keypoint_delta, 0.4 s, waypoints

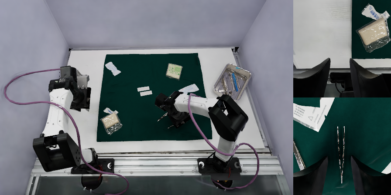R 162 943 385, 39 90 18, 48 -3 -87, 45. L -306 811 401, 0 96 28, 100 0 1, 38. Camera 963, 0 87 49, 100 0 0

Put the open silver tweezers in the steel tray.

R502503499516501462473504540 L500500500505500500496500500
